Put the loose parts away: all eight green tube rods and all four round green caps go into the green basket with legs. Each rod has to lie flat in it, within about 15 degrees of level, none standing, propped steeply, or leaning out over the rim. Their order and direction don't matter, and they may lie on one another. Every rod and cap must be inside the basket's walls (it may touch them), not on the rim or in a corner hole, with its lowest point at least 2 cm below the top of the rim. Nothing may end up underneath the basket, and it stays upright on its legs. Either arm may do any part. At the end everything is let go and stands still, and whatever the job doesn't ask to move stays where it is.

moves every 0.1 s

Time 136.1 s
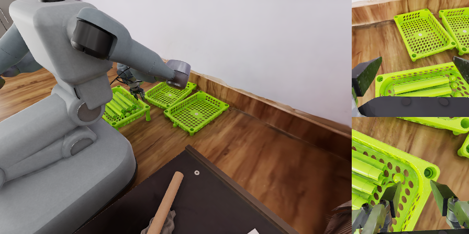C541 R440673491509595529595500470046e504588414 L392624524569556547556500417101e303587407

R504489501
hold
hold
hold
R508505498501502499500e502500495
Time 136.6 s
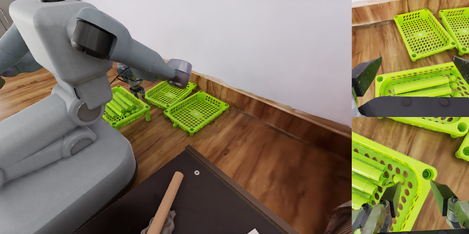C541 R441671491509595530595500470046e506587412 L392624524569556547556500417101e303587407

R527518490503508498500e508503481
R551534477505516497500e514506461
R568544461507520495500e517506445
R575544450509520493500e516503436
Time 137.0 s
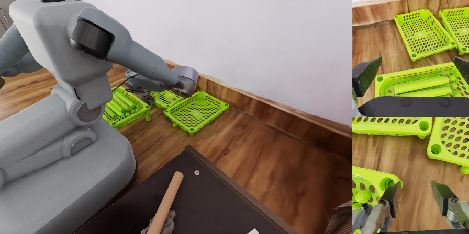C541 R464684482523590537586499448046e511588396 L392624524569556547556500417101e303587407

R572538442510517493500e514498434
R562528441510513493500e511493440
R546517449508509494500e507492452
R525509466505505497500e503494470
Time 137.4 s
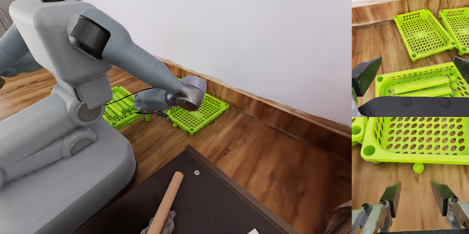C541 R488693463538582543576499435046e515586375 L392624524569556547556500417101e303587407

R507504486e501498488
R500501498
hold
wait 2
R504511507
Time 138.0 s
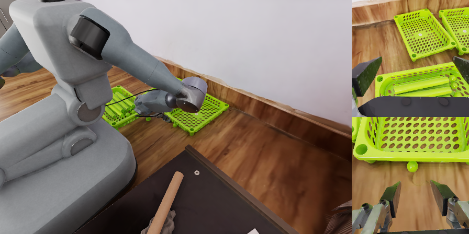C541 R490694461539581544575500434046e515586373 L392624524569556547556500417101e303587407

R509522513
R515528515
R517530515
R517529514
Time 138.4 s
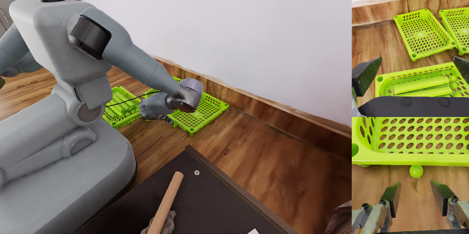C541 R494705467538581545575501434046e512590377 L392624524569556547556500417101e303587407

R516527512
R515523510
R512520509
R510515507
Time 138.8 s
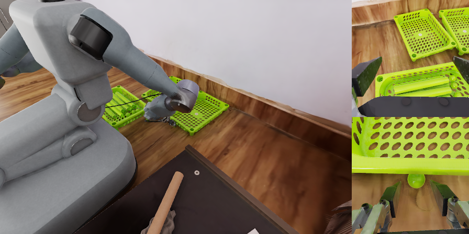C541 R498714471539581544575500434046e509594381 L392624524569556547556500417101e303587407

R508512505
R505507502
R502503501
R500501500499500500460
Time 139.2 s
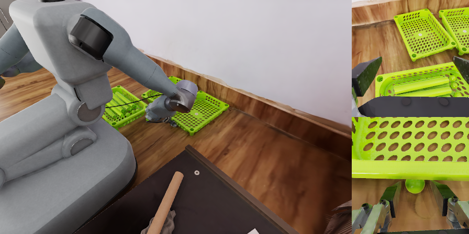C541 R500716472539581544575500433046e508595383 L392624524569556547556500417101e303587407

R499500500499500500460
R500500501500500500465
R500500501500500500473
R500499501500500500473
R501499501500500500473
R495491495
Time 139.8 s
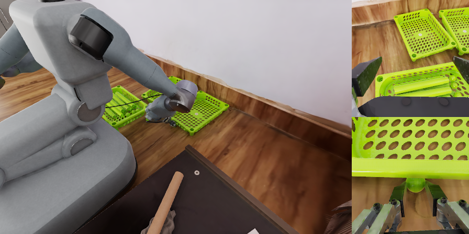C541 R499716472539581544575499434029e509594382 L392624524569556547556500417101e303587407

R489482489
R485476485
R482474484
R486470489500497500490
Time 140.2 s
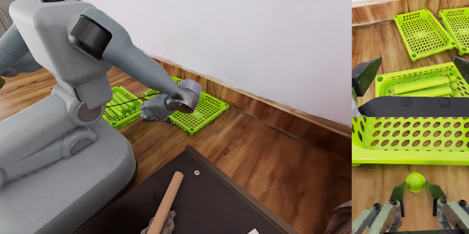C541 R494707465539581543575499434029e512590377 L392624524569556547556500417101e303587407

R490466495500494501490
R493464500499492500490
R492464502498490500490
R493478503499493501490
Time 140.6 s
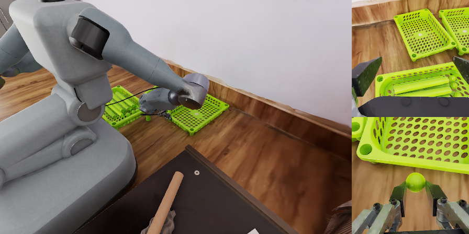C541 R491694465534582546582498443029e517583374 L392624524569556547556500417101e303587407

R499491502
hold
hold
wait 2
R489491501499496500490
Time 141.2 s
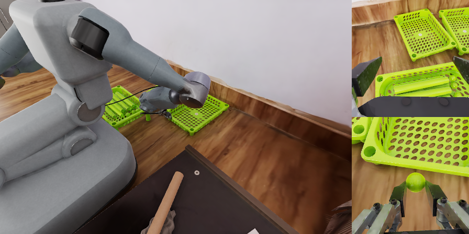C541 R491692465533582546582498443029e518582373 L392624524569556547556500417101e303587407

R478482502498492500490
R471479505499489500490
R471480505499489501490
R470484503498490501490
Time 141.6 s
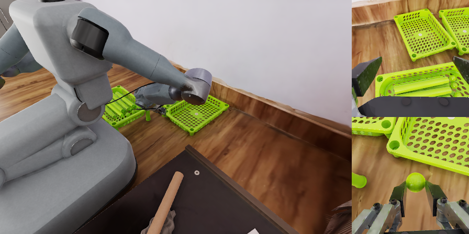C541 R480685466525584548590497457029e519579375 L392624524569556547556500417101e303587407

R469485505498490500490
R466487505498489500490
R465488506499489501490
R466491505498489501490
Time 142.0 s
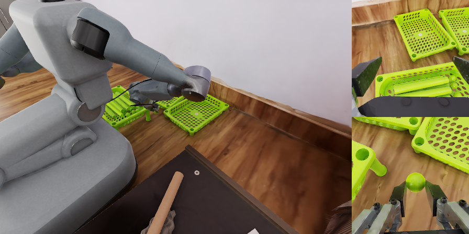C541 R466680468517586549596497471029e519579380 L392624524569556547556500417101e303587407

R466492505498489500490
R466493505499490500490
R465495505498490501490
R465497505498489500490
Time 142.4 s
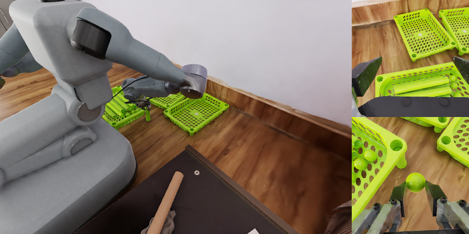C541 R453678469510587548599497484029e518581386 L392624524569556547556500417101e303587407

R466497506499489500490
R466499504498490500490
R466499505498490500490
R466500506498489500490
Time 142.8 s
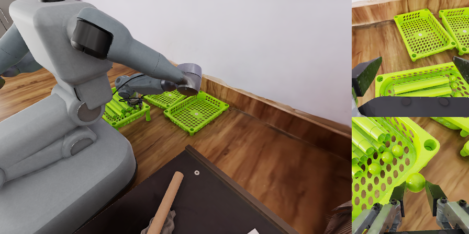C541 R437677471501589546600497502029e514584397 L392624524569556547556500417101e303587407

R468501505498490500490
R467502505498490501490
R467503505498489501490
R468505506498490500490
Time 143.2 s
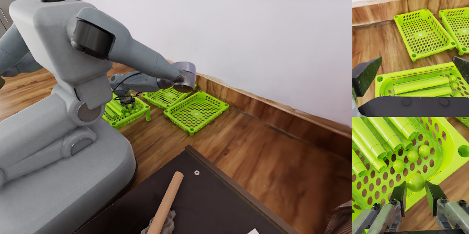C541 R423678472493590543598499518029e509586406 L392624524569556547556500417101e303587407

R468507506498490500490
R468511505498490500490
R471515504498490500490
R479524503499492500490
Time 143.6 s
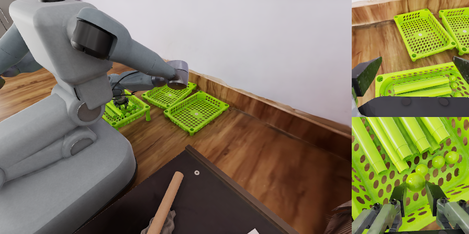C541 R410683474486591540595500532029e503589415 L392624524569556547556500417101e303587407

R488531501499495499490
R496534499e489507507
R499531500e491508503
R502526500
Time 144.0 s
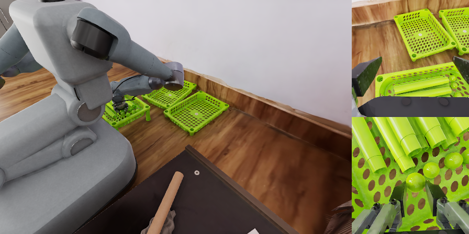C541 R408693475486591539594500535029e499592417 L392624524569556547556500417101e303587407

R501523499
R500515501
R500511500
R499505501500500500514e498505494
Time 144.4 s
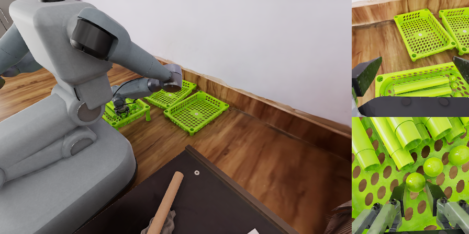C541 R408700474486591538594499535029e497594417 L392624524569556547556500417101e303587407

R498502500500500501509e499505494
R500501499500501501507
hold
hold
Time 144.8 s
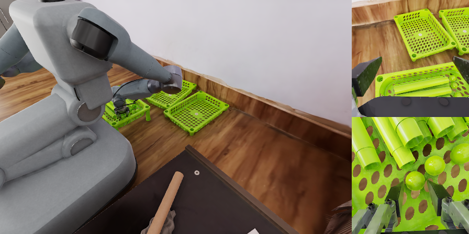C541 R408700474486591538594500535037e497594415 L392624524569556547556500417101e303587407

hold
R500490500
R501480497
R500465498
R499454501
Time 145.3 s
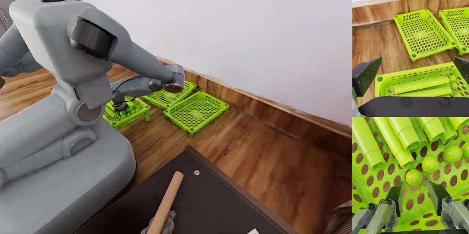C541 R409691473487592538594500534037e500592414 L392624524569556547556500417101e303587407

R499448499501499500534
R500448494501499501534
R501449492501499501540e515475508
R501449492501499500538e514472513
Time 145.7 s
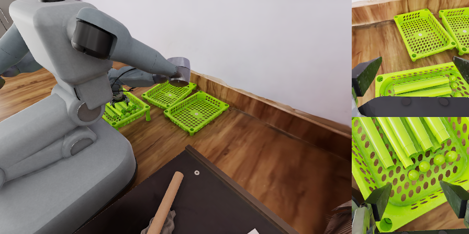C541 R410674470486592538594500534074e505586415 L392624524569556547556500417101e303587407

R500469497501499500528
R497489499501499501514
hold
hold
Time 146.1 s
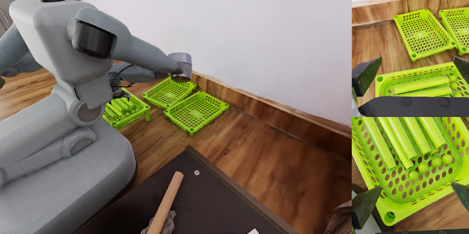C541 R410666469486591539594500535102e507581417 L392624524569556547556500417101e303587407

hold
hold
hold
hold
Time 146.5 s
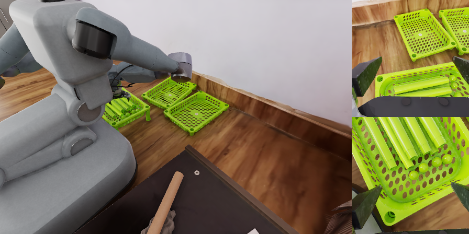C541 R410666469486591539594500535102e507581417 L392624524569556547556500417101e303587407

hold
hold
hold
hold
